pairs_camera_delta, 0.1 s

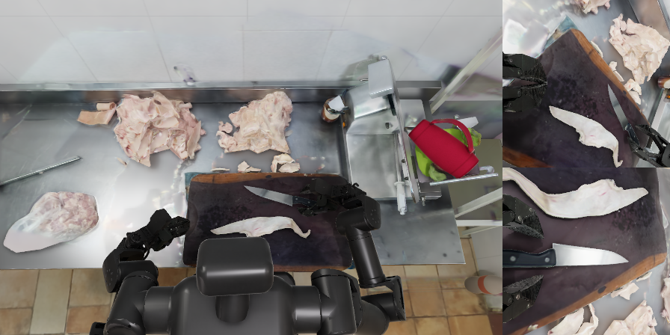R 187 129 1332, -59 15 80, 23 -91 34, 58. L -224 193 1211, 50 -15 85, 65 71 -26, 0. Camera 1343, 1 -35 -94

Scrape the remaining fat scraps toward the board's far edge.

R: position x=+3 y=-8 z=-18 rotation rx=+0.1 ry=+0.1 rz=+0.0 grip=+1 | L: position x=+0 y=+0 z=+0 rotation rx=+0.0 ry=-0.1 rz=+0.0
